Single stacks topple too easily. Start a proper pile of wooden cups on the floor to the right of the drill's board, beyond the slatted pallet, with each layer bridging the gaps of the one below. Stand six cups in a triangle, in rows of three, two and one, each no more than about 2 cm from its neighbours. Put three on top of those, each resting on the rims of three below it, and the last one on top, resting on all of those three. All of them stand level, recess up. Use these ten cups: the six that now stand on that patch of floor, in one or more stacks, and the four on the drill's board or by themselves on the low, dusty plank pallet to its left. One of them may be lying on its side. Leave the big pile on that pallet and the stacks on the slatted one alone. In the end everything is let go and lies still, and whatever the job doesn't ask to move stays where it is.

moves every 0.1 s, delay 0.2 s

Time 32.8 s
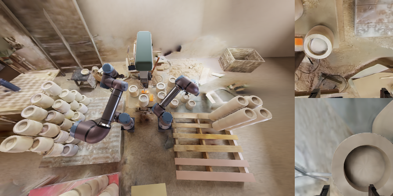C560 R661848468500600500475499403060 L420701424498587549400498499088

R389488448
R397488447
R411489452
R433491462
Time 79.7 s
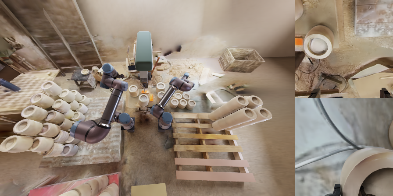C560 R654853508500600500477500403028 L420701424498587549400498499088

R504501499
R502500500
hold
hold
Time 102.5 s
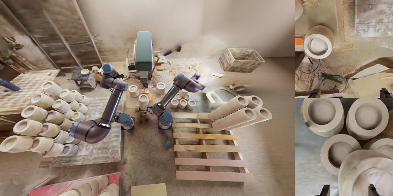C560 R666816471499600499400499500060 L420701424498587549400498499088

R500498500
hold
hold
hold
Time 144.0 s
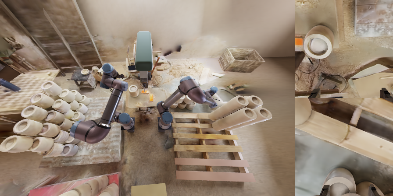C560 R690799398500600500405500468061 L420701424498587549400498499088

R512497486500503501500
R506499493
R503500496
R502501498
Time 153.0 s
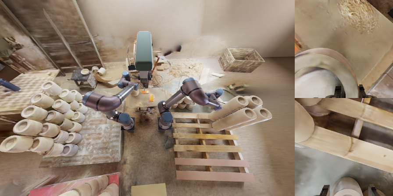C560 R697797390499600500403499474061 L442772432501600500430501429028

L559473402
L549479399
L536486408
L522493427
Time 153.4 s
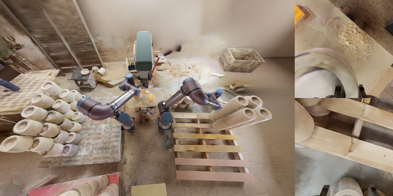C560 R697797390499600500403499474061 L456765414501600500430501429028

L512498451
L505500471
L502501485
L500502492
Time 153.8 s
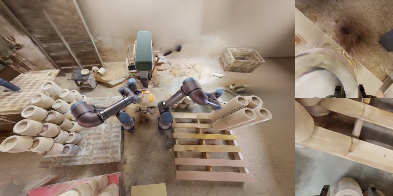C560 R697797390499600500403499474061 L463762396501600500430501429028

L500502496
L499502497
L499502498
hold
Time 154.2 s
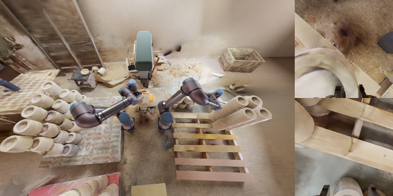C560 R697797390499600500403499474061 L463762393501600500430501429028

hold
hold
hold
hold
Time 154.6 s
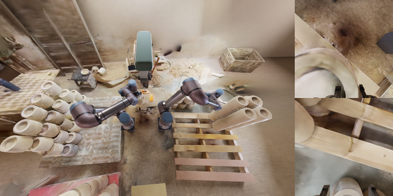C560 R697797390499600500403499474061 L463763393501600500430500429028

L508495500
L528483495500502500490
L555466486500504500490
L579449474500507500490
L593439461500508500490
L592437452500509500490
L575447455500507500490
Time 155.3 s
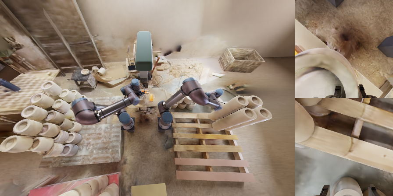C560 R697797390499600500403499474061 L474756390500600500428500431028

L551462465500505500490
L530477477500503500490
L516487487
L508493494
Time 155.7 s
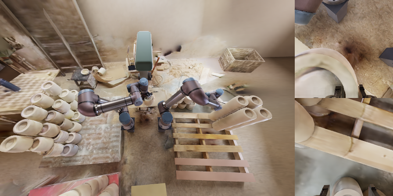C560 R697797390499600500403499474061 L492744380500600500424500435028

L504496497
L502498499
L501498500
hold
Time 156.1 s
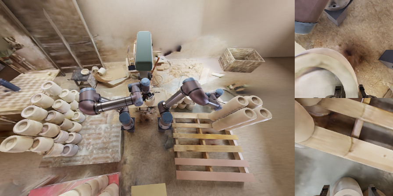C560 R697797390499600500403499474061 L495742377500600500423500436028

hold
hold
hold
hold
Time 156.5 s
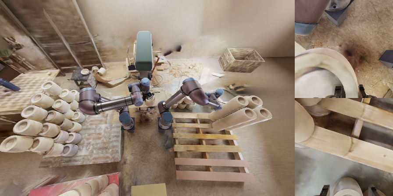C560 R697797390499600500403499474061 L495741377500600500423500436028

L505502503
L520507510500502500490
L542516521500504500490
L566528534500507500490
L584543547501509500490
L595559558501510500490
L576551548501508500490
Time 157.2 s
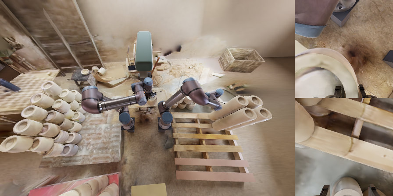C560 R697797390499600500403499474061 L504744382500600499422500438028

L574561551500509500490
L567566550500508500490
L560568548500508500490
L548560540500507499490
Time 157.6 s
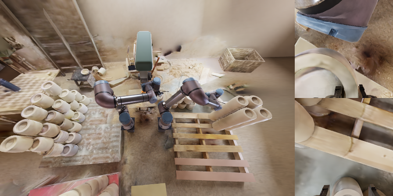C560 R697797390499600500403499474061 L524757394500600500417500444028

L532543528500505499490
L519527517500503499490
L510514509
L505507504
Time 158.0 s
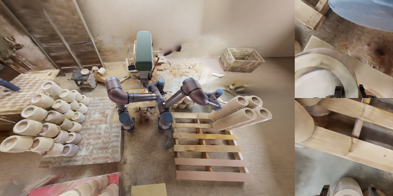C560 R697797390499600500403499474061 L536771404500600500414500449028

L503503502
L502501500
hold
hold
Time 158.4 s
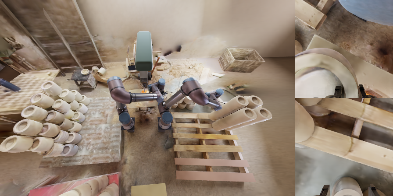C560 R697797390499600500403499474061 L537774405500600500414500449028

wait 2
L500501499
L500502500
L499503500
L499504500
L499505500
L498505500
L499505500
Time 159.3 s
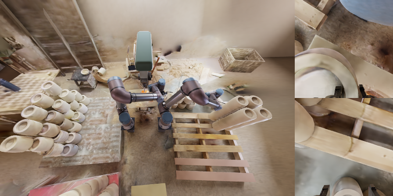C560 R697797390499600500403499474061 L538774405501600500414501450028

L499505500
L499506500
L498506500
L498505500
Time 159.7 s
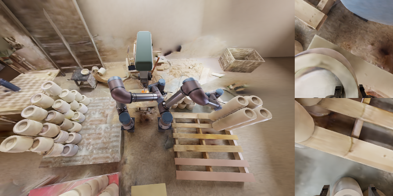C560 R697797390499600500403499474061 L538775405501600500414501450028

L498504500
L498503500
L498502500
hold
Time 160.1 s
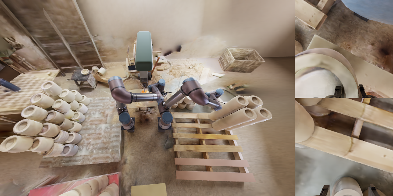C560 R697797390499600500403499474061 L538776405501600500414501450028

hold
hold
L500500500500500501533
L500499500500500500533
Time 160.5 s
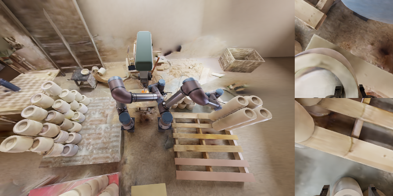C560 R697797390499600500403499474061 L538776405501600500414500450028

L501499500500500500533
L501499500500500500533
L501493500500500500530
L501487500500500500513
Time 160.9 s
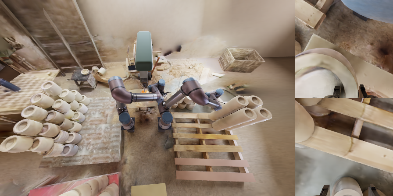C560 R697797390499600500403499474060 L537777405500600500414500450039

L500482499
L500478500
L500476499
L500479499
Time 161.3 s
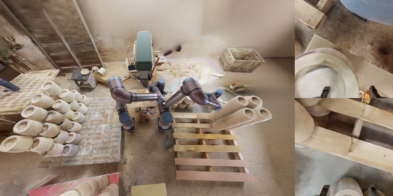C560 R697797390499600500403499474060 L538774405500600500414500450061

L500485499
L500491499
L500495500
L500497500
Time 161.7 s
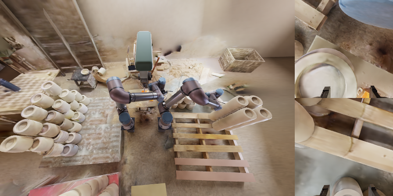C560 R697797390499600500403499474060 L538769405500600500414500450061

hold
hold
hold
hold
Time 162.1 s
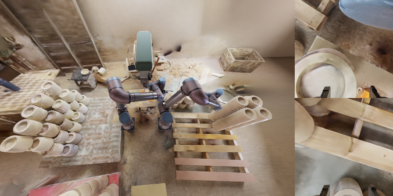C560 R697797390499600500403499474060 L538768405500600500414500450061

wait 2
L493500497500498500500
L475496490500493500500
L448494479500486500500
L419494467500479500500
L393499456500472501500
L376508449500467501500
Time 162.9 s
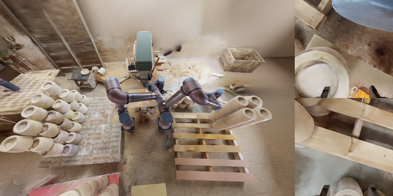C560 R697797390499600500403499474060 L533767403501600500416500445061

L400510459500473501500
L399520459500472500500
L405528461500473500500
L411532463500475500500
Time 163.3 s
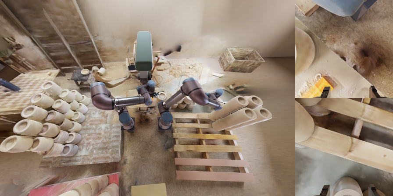C560 R697797390499600500403499474060 L507767393500600500431500427061

L428530470500479500500
L450523479500485500500
L470515488500491500500
L484509494500495501500
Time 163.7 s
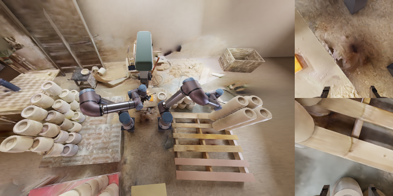C560 R697797390499600500403499474060 L486773384501600500447501415061

L492505497
L496503499
L498502499
L499501499
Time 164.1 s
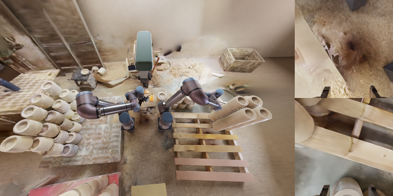C560 R697797390499600500403499474060 L481776382500600501452501412061

hold
hold
hold
hold
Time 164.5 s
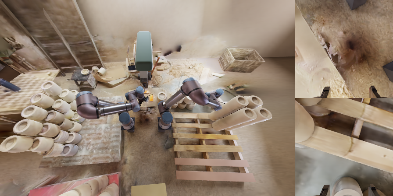C560 R697797390499600500403499474060 L481776382500600500453500412061

L497495504
L487482514
L472463526
L453442537
L433424541
L417412539
L431429528
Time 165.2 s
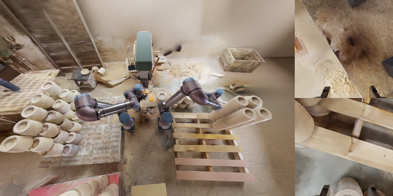C560 R697797390499600500403499474060 L475769387499600500453500412061

L427430519
L432437510
L442447505
L458462501
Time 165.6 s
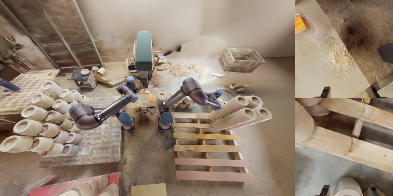C560 R697797390499600500403499474060 L457751395499600500453500412061

L474476500
L486487500
L493493500
L496496500
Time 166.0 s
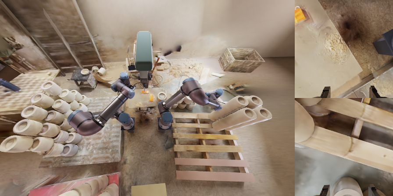C560 R697797390499600500403499474060 L446741396500600500453500412061

L498498500
hold
hold
hold
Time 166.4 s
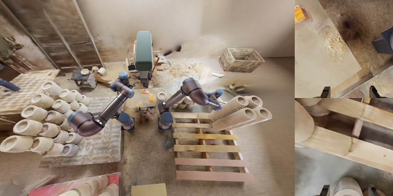C560 R697797390499600500403499474060 L445740396500600500453500412061

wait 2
R494498506500499500500
R479491523500496500500
R453480548500492500500
R420468575500486499500
R428471566500488499500
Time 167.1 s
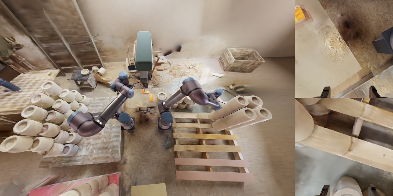C560 R696797392499600500404499473060 L445740396500600500453500412061

R400464581500484499500
R421473560500488500500
R389466571500483500500
R412474553500487500500
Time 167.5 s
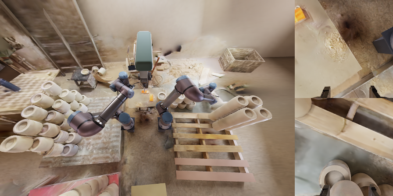C560 R678790409500600500407500463060 L445740396500600501452500412061

R375467561500482500500
R401474544500486500500
R364469547500480500500
R393476533500485500500
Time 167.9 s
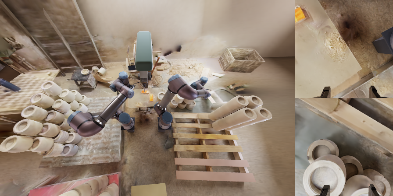C560 R654782424500600500412500452060 L445740396500600500453500412061

R360473530500480500500
R391479519500485500500
R362477512500480500500
R394483505500485500500
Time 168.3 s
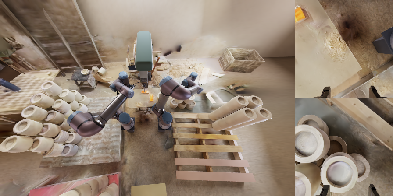C560 R625776434500600500420500440060 L445740396500600500453500412061

R370482495500481500500
R358483482500479500500
R384487482500482500500
R381489472500481500500
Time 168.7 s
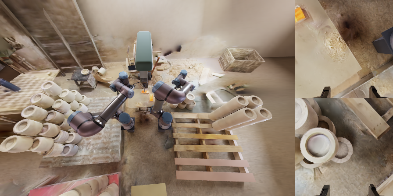C560 R596771436500600500430500429060 L445740396500600500453500412061

R390492466500482500500
R401494463500483500500
R422496467500487500500
R448497476500491500500
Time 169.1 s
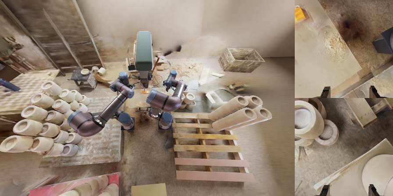C560 R567768431500600500442500418060 L445740396500600500453500412061

R469499485500495500500
R484499492
R492500496
R496500498
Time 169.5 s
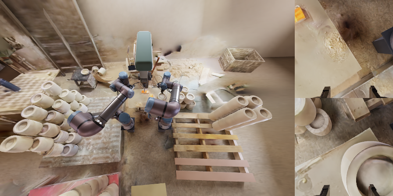C560 R552767424500600500450500414060 L445740396500600500453500412061

R498500498
hold
hold
hold
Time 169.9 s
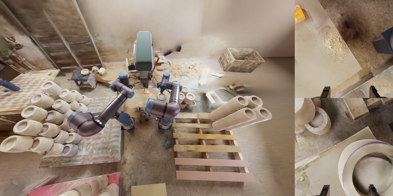C560 R551767424500600500450500413060 L445740396500600500453500412061

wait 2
R502504500
R504508500
R505511500
R506513500
R506513499
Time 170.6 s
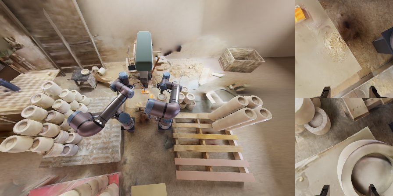C560 R551768423500600500450500413060 L445740396500600500453500412061

R505512499
R505512499
R504511500
R504510500
